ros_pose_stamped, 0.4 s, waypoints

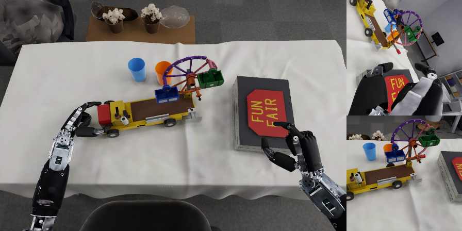R 321 -281 201, 77 61 -21, 51 -38 77, 44, tips 28 8 145, 17 73 142, 2 26 75, -14 30 76, -32 34 79. L 442 211 57, 42 -88 -23, 91 42 6, 82, tips -16 -4 142, -7 99 136, 6 33 70, 22 35 69, 39 39 69. Camera 112 -23 772, 42 0 -91, -1 -100 0
right_pose: {position: {x: 0.3211, y: -0.2810, z: 0.2012}, orientation: {x: 0.550, y: 0.552, z: 0.623, w: 0.074}}
right_gripper: {position: 0.0439}
right_thumb: {thumb_x: 0.0283, thumb_y: 0.0079, thumb_z: 0.1455}
right_index: {index_x: 0.0169, index_y: 0.0733, index_z: 0.1424}
right_middle: {middle_x: 0.0018, middle_y: 0.0264, middle_z: 0.0748}
right_ring: {ring_x: -0.0144, ring_y: 0.0296, ring_z: 0.0761}
right_little: {little_x: -0.0317, little_y: 0.0337, little_z: 0.0789}
left_pose: {position: {x: 0.4424, y: 0.2106, z: 0.0567}, orientation: {x: 0.437, y: 0.653, z: -0.314, w: 0.534}}
left_gripper: {position: 0.0822}
left_thumb: {thumb_x: -0.0161, thumb_y: -0.0037, thumb_z: 0.1421}
left_index: {index_x: -0.0072, index_y: 0.0992, index_z: 0.1362}
left_middle: {middle_x: 0.0057, middle_y: 0.0331, middle_z: 0.0696}
left_ring: {ring_x: 0.0221, ring_y: 0.0346, ring_z: 0.0686}
left_little: {little_x: 0.0387, little_y: 0.0387, little_z: 0.0694}

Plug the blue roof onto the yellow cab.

right_pose: {position: {x: 0.3211, y: -0.2810, z: 0.2013}, orientation: {x: 0.550, y: 0.551, z: 0.623, w: 0.074}}
right_gripper: {position: 0.0495}
right_thumb: {thumb_x: 0.0283, thumb_y: 0.0088, thumb_z: 0.1454}
right_index: {index_x: 0.0169, index_y: 0.0730, index_z: 0.1423}
right_middle: {middle_x: 0.0018, middle_y: 0.0264, middle_z: 0.0747}
left_pose: {position: {x: 0.4401, y: 0.2145, z: 0.0568}, orientation: {x: 0.437, y: 0.653, z: -0.314, w: 0.534}}
left_gripper: {position: 0.0911}
left_thumb: {thumb_x: -0.0161, thumb_y: -0.0046, thumb_z: 0.1420}
left_index: {index_x: -0.0073, index_y: 0.1003, index_z: 0.1360}
